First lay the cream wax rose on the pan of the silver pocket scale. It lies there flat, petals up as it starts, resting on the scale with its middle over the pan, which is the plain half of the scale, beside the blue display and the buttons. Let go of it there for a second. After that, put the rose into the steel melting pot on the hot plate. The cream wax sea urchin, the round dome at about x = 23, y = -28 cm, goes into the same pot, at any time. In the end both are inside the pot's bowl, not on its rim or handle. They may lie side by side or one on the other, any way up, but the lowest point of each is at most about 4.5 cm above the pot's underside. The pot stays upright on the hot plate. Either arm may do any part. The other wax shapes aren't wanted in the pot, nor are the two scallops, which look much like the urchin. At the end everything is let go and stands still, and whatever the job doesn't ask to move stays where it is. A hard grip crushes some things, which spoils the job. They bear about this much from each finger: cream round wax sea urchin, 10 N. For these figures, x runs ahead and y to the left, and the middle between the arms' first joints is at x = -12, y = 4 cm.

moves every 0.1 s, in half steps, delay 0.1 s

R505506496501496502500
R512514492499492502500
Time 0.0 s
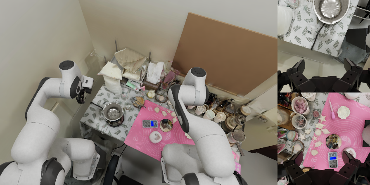C561 R576736363501600498495498400085e569651247 L419737373499600500494500400085e415651255

R527534479498480507500
R543554469497470509500
R555572459495462512500
R560580455495458512500
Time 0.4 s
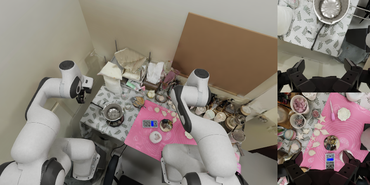C561 R580740361497600496506496400085e570651247 L419737373499600500494500400085e415651255

R546566464497466509500
R546566464498464509500
R547568463498462509500
R541558469498466507500
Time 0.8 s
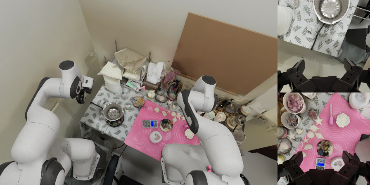C561 R588749355493599493523495403085e573651247 L419737373499600500494500400085e415651255

R544564466497466509500
R550568464497462509500
R543558469498468507500
R548564465497466509500
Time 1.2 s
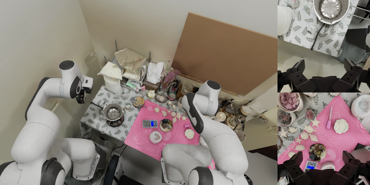C561 R594757351489599490539494408085e575650249 L419737373499600500494500400085e415651255

R551568462497464509500
R545560468496468507500
R547566463497466509500
R551570462495462510500
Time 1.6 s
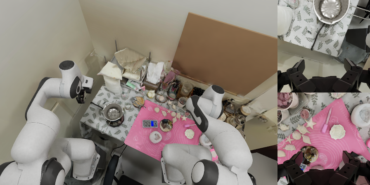C561 R600765347487598486553495416085e578648253 L419737373499600500494500400085e415651255

R544560466496468507500
R541570463496466507500
R539578461495462510500
R530564468496470507500
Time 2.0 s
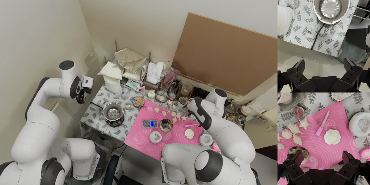C561 R605773342485597482567497426085e580646259 L419737373499600500494500400085e415651255

R523574466496470507500
R518576470495472506500
R514578469495472506500
R506574471495476506500
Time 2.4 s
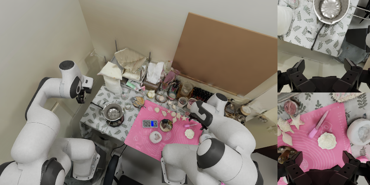C561 R609782338483596479576499435085e582645268 L419737373499600500494500400085e415651255

R501566477495480504500
R498556480497484503500
R497548484499486502500
R496540487499488504500
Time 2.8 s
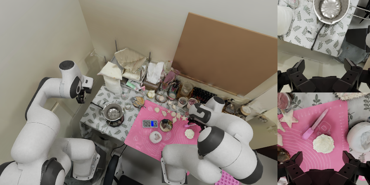C561 R609790335484596475581498441085e583644277 L419737373499600500494500400085e415651255

R495534489499490504500
R493524492499494504500
R491524492
R491524492501496504500
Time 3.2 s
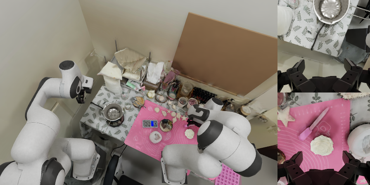C561 R609793334484595474583498444085e584643281 L419737373499600500494500400085e415651255

R491526492501494504500
R491524492501494504500
R492520494
R492514494
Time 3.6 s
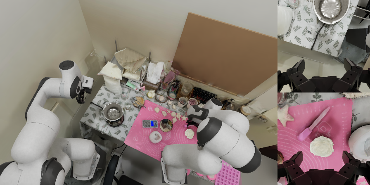C561 R609795334484595474584499446085e584643284 L419737373499600500494500400085e415651255

R493510496
R493508496
R493508496
R493508496
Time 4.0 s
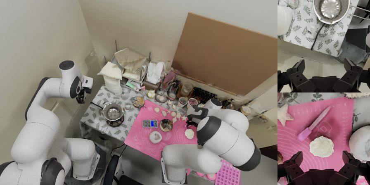C561 R609796334484595474584499446085e584643285 L419737373499600500494500400085e415651255

R495506497
R498504499
hold
hold
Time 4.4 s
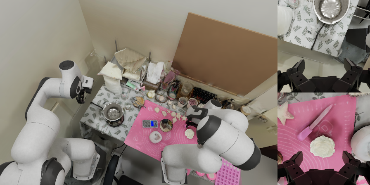C561 R608797333483595474584500446085e584644286 L419737373499600500494500400085e415651255

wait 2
R499506498
R497514497
R493534490
R489552484
R490554482
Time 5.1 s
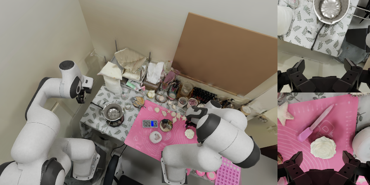C561 R607800333482595476584502446085e584644290 L419737373499600500494500400085e415651255

R494552481
R500540485
R501532489
R500520494
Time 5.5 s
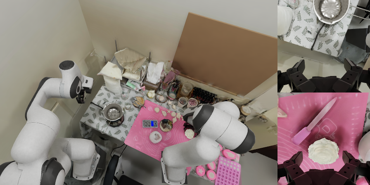C561 R606806331483595475584501446085e583645299 L419737373499600500494500400085e415651255

R499512498
R498506501
R497502503
R497500503500498500465
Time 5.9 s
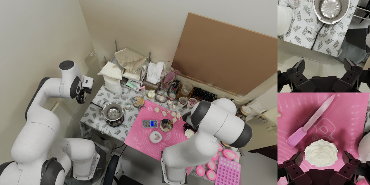C561 R606808330483595474584500446085e583646303 L419737373499600500494500400085e415651255

R495500506500498500465
R497500503500500500469
R499500502500500500478
R498496501500500500482e501498496
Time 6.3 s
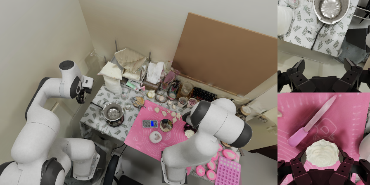C561 R606807330483595474584500446068e582646303 L419737373499600500494500400085e415651255

R498496501500500500482
R498496501500500500482
hold
hold
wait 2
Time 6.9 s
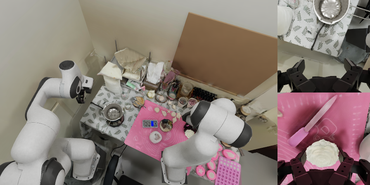C561 R606807330483595474585500447068e582646303 L419737373499600500494500400085e415651255

R502488501
R504476505
R506448515
R507420523
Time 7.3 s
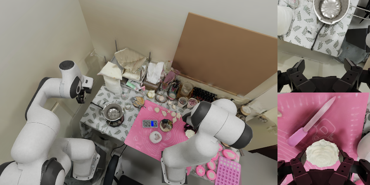C561 R607806330485595473585499448068e583645298 L419737373499600500494500400085e415651255

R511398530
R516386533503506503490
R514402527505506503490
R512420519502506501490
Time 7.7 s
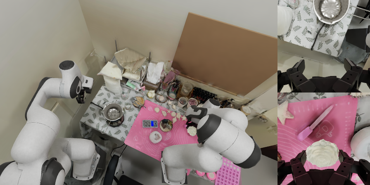C561 R609793335484595473585499448060e585644284 L419737373499600500494500400085e415651255

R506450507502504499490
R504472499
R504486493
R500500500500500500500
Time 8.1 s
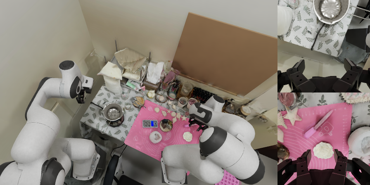C561 R609788337484595475585501447050e585644275 L419737373499600500494500400085e415651255

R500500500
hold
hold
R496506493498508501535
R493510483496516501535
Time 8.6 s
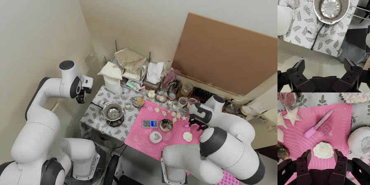C561 R609788337484595475585501447053e585644275 L419737373499600500494500400085e415651255

R486522469495530504531
R482530455493542504522
R481540451491546505513
R482542455493544504500
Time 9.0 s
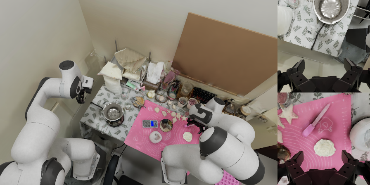C561 R606791332478594475576501435085e585644275 L419737373499600500494500400085e415651255

R488536468495534504500
R493534475496522501500
R497532482498514501500
R498532486498508499500
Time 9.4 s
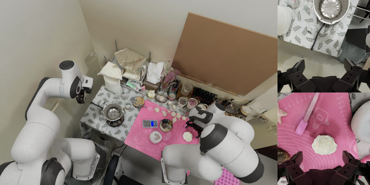C561 R604795328474593476568501427085e585644278 L419737373499600500494500400085e415651255

R498530486498506499500
R499524490
R498524492
R496524495
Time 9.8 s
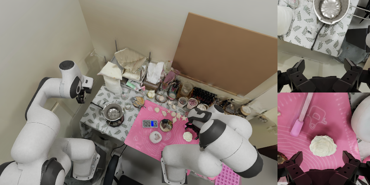C561 R603798327474593476566499425085e586644282 L419737373499600500494500400085e415651255

R496524495
R498522494
R500518494
R503514495
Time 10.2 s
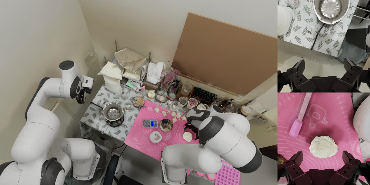C561 R603800327474593476566499425085e586644285 L419737373499600500494500400085e415651255

R503510497
R501508498
R502508499
R502506499
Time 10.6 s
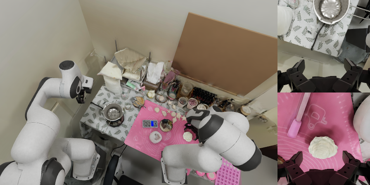C561 R603800326474593476566499425085e586644286 L419737373499600500494500400085e415651255

R501506498
R501504498
hold
hold
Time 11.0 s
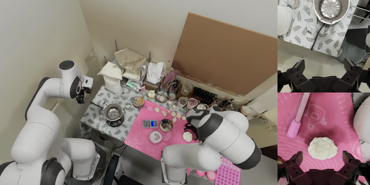C561 R603801326473593476566499425085e586644287 L419737373499600500494500400085e415651255

hold
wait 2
R498506499
R495514497
R494520493
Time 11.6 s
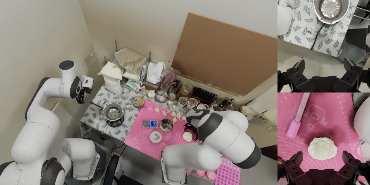C561 R603802326473593477566500425085e585644289 L419737373499600500494500400085e415651255

R493524492
R495524489
R497518490
R500516492
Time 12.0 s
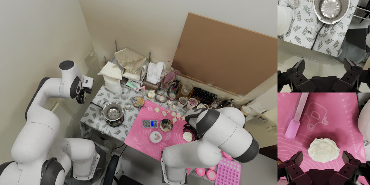C561 R601805325473593477566500425085e585644293 L419737373499600500494500400085e415651255

R498516492
R496516495
R496518493
R498514494
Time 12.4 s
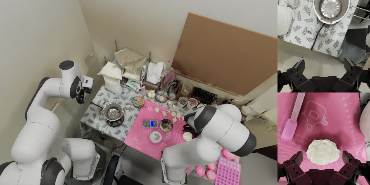C561 R601807325473593477566500424085e584645297 L419737373499600500494500400085e415651255

R498508494
R499504496
hold
hold
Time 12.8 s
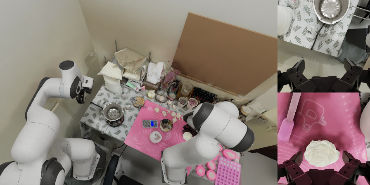C561 R601808324473593476566500425085e584645300 L419737373499600500494500400085e415651255

hold
R496500501500498500465
R498500501500500500465
R498500501500500500469
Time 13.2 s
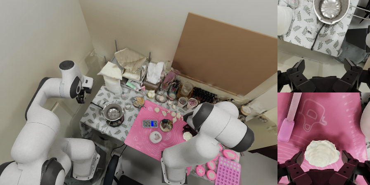C561 R601808324473593476566500425072e584645300 L419737373499600500494500400085e415651255

R500500500500500500478
R500498500500500500479
R500498500500500500479
R500498500
R500498500
R500498500
R500498500
R500498500
R500498500
R500498500
R500498500
R501492502
R503484503
R506472507
R509458510
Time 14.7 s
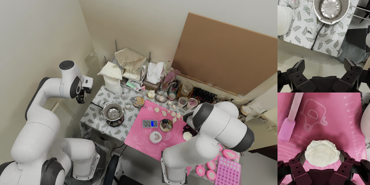C561 R602807324475594475568498427071e584645298 L419737373499600500494500400085e415651255

R510452512501506504490
R508450514504508505490
R507460510503508503490
R504470505501508504490
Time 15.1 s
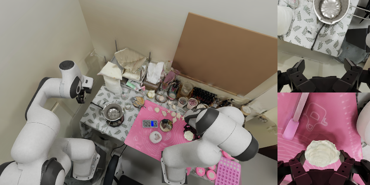C561 R603803326475594475568499427071e585644292 L419737373499600500494500400085e415651255

R502478501501508502490
R501484498499506502490
R503486497498506501490
R503486495498506501490
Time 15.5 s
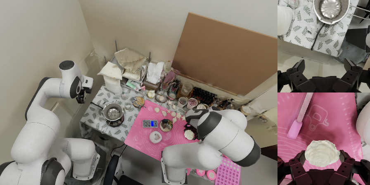C561 R602802326474594476568500427071e585644288 L419737373499600500494500400085e415651255

R504488499
R502490501
R501494502
hold
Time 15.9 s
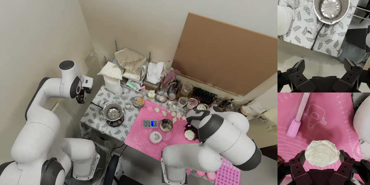C561 R603800326473594477566500425071e586644286 L419737373499600500494500400085e415651255

hold
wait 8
R502494506
R500484513
R500460534
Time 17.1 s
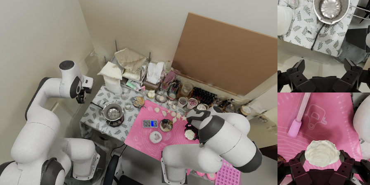C561 R603800326473593476566500425071e586644284 L419737373499600500494500400085e415651255

R499438552
R499434559
R479432563
R457434561
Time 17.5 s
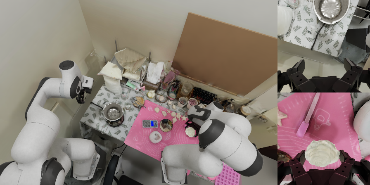C561 R603793332474593475566498425071e585644280 L419737373499600500494500400085e415651255

R439434560
R447450545
R431464535503504503490
R418476526504506505490
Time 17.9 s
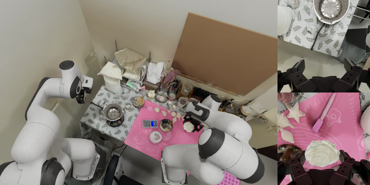C561 R597787338475594475567497426071e584644274 L419737373499600500494500400085e415651255

R398484522504506505490
R411488516504504505490
R405490518503504503490
R403492525506506505490
